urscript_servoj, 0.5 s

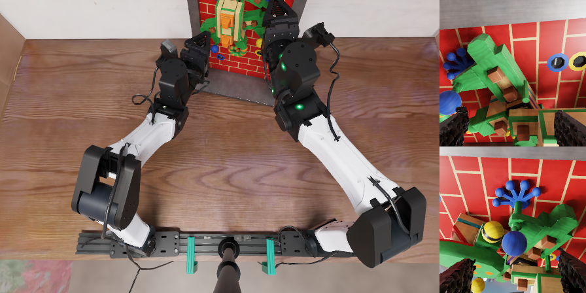R joints 26 88 72 22 19 84, 475 -94 414, 99 9 10, 11 -7 -99, 61. L joints -20 101 62 37 4 -86, 511 64 272, 93 -38 -4, 0 -10 100, 61. Camera 0 21 873, 34 1 -94, 0 -100 -1
servoj([0.4483, 1.5305, 1.2622, 0.3909, 0.3333, 1.4625]) # right
rq_move(87) # right
servoj([-0.3526, 1.7638, 1.0770, 0.6458, 0.0639, -1.5019]) # left
rq_move(88) # left

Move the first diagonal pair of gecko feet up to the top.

servoj([0.4483, 1.5305, 1.2646, 0.3879, 0.3317, 1.4604]) # right
rq_move(86) # right
servoj([-0.3700, 1.8303, 1.0295, 0.6320, 0.0483, -1.4968]) # left
rq_move(85) # left
